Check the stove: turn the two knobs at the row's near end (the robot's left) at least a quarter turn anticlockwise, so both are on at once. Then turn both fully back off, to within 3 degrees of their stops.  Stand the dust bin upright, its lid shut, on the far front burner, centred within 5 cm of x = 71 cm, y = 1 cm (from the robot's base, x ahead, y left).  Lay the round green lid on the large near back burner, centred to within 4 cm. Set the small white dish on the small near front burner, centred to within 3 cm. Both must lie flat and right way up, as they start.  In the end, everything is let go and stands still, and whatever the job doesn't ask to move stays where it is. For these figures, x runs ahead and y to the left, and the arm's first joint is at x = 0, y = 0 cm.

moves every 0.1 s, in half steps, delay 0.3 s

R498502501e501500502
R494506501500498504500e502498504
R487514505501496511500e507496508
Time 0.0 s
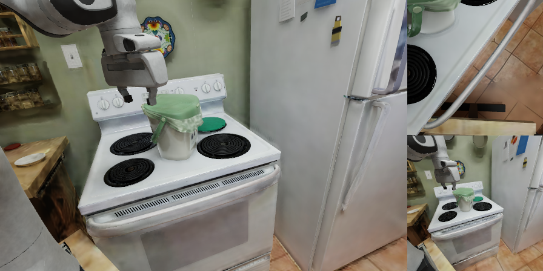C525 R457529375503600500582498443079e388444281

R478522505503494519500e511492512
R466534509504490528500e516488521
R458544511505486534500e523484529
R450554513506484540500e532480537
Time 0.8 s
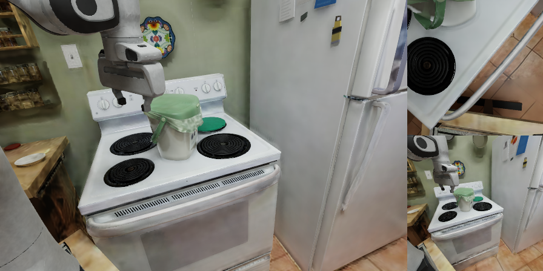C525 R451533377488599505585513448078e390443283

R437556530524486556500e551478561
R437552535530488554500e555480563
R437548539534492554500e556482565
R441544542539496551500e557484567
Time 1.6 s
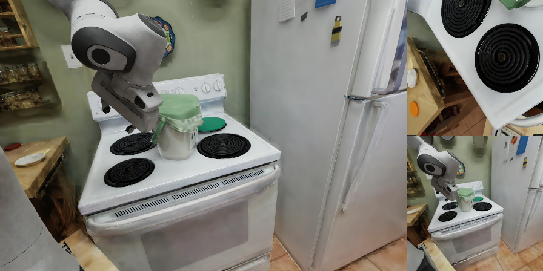C525 R432544387441576526570565470078e400438296

R487538551549520528500e562498576
R496538550548526521500e559502575
R507540546545530516500e556504574
R517542543543534508500e555508572
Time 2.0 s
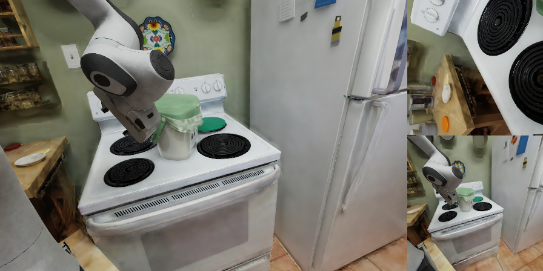C525 R427547395430554547554583485078e407437305

R526546538540538503500e555510570
R534550534536542499500e552512570
R539554526531542494500e551516568
R545556519526542488500e547516565
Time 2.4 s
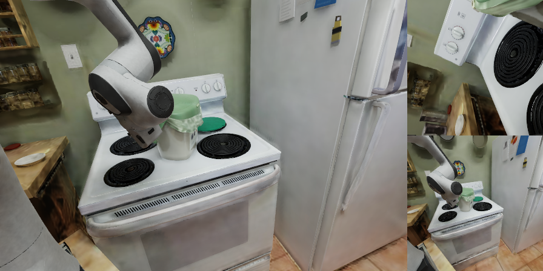C525 R429551403437536568547588497078e414437313

R548556513522542486500e545518562
R549556505518540483500e542518557
R547556499513538482500e539520554
R545554496510536481500e536518549
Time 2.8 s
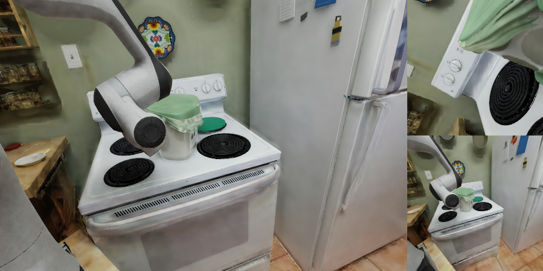C525 R435557407455526585550587500078e419439321

R541550491507532483500e531518544
R534546491505528484500e527518540
R528540489503524485500e524516535
R521534488502518487500e518514529
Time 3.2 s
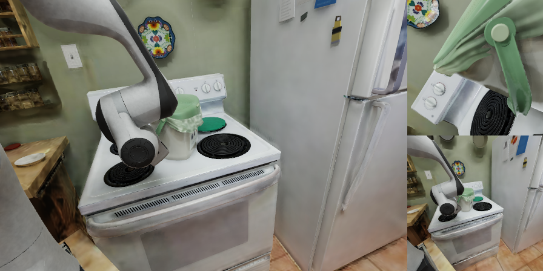C525 R443563408474523594557582496078e424441327

R511528492501512490500e515510524
R505522493501508493500e511508519
R500516496500506496500
R498514496
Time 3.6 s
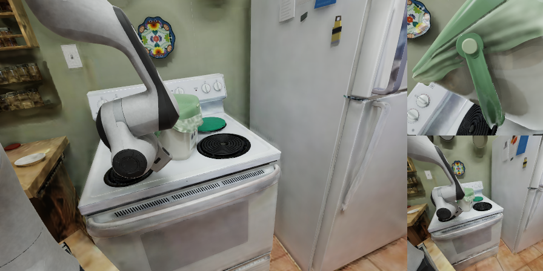C525 R447567407486523596562578490078e426442331

R497512495
R497514495
R497514495
R497514495
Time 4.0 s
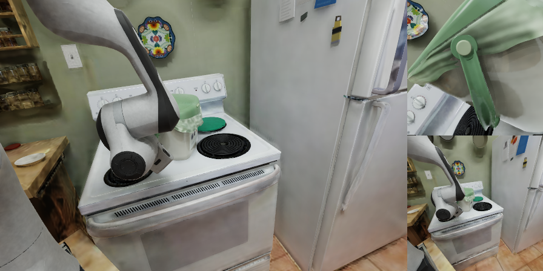C525 R448567407488523597562577489078e427443331

R497514495
R495514496
R495512496
R496510497
R499506498
hold
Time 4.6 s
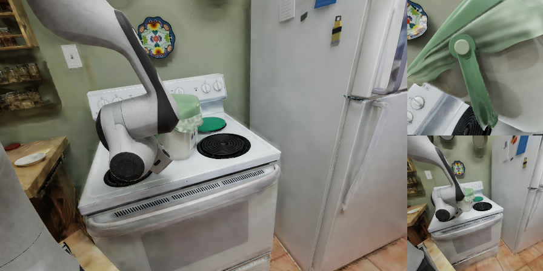C525 R448568407489523597563577489078e427443332

hold
hold
hold
R497502499
hold
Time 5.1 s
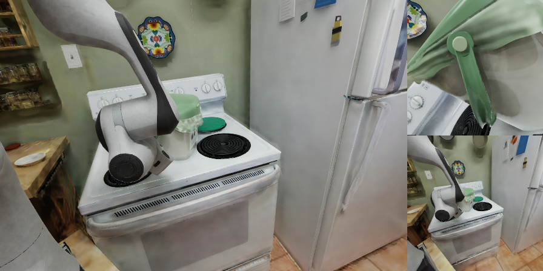C525 R448569407489523597563577488078e427443332

hold
hold
hold
R497514524500500500476
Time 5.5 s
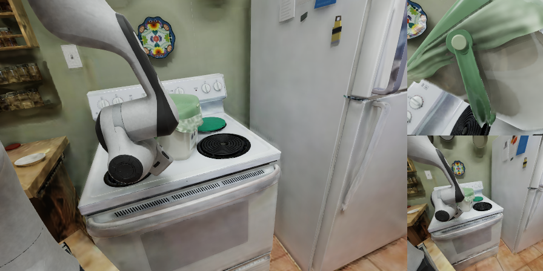C525 R448569407490523597563577488078e427443333

R496528550500500500476
R492540573500498500488
R491552592500496500509
R493548588
R498540576
R500530562499498503494
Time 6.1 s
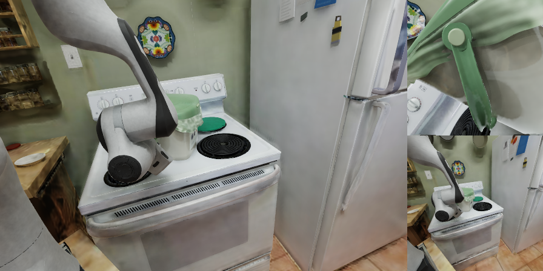C525 R447571411491523597563576488053e428445337

R500518555499500503494
R496504543499500507500
R491496534498502513505
R489490526498502517500
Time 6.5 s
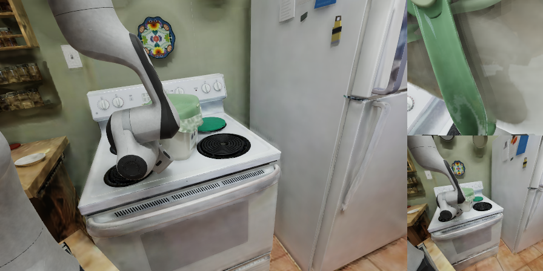C525 R445577420490523597563577488046e430450346

R489486522496504523500
R482474521499506535500
R473462522500508546500
R469448522500508555500
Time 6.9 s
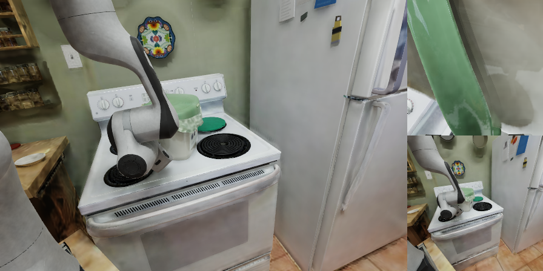C525 R444577423490522597561579488045e430451348

R465436519502508558500
R466428514503508560500
R468422508503508560500
R472418504503508560500
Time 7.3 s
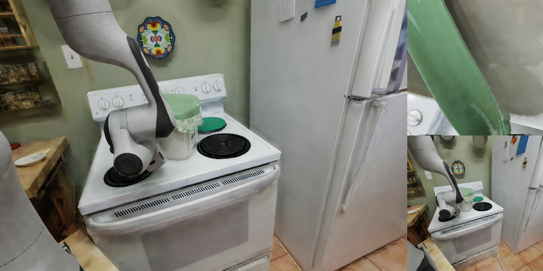C525 R441575426490520597543589486045e429450347

R478416501503508560500
R484414500500510559500
R490414499499510560500
R496414497494508560500
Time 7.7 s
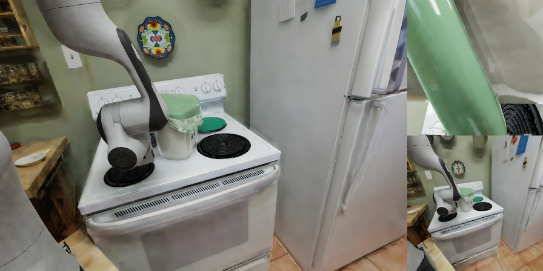C525 R436568428489515598516598487045e426447343

R503414496491508559500
R508414493488508557500
R511416492485508556500
R517420489481510553500
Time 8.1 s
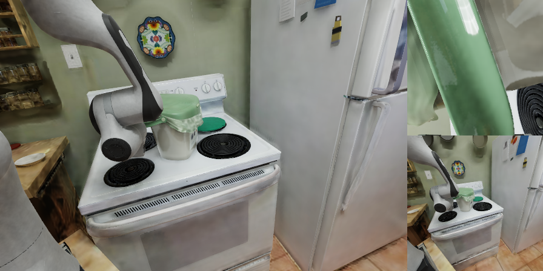C525 R435559429489512599487598486045e421443336

R520424487476508552500
R523428488473508551500
R525430491471508548500
R530430497470510546506
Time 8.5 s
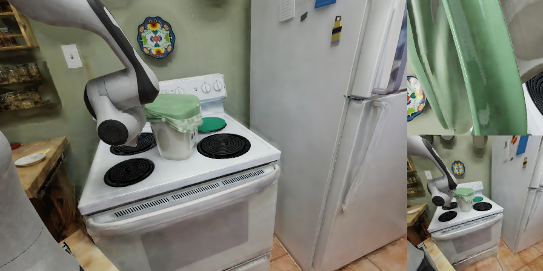C525 R437551429491517598460590481045e416440327

R533432502468512542506
R535432506467514541500
R537430509466518537500
R542430514465520535500
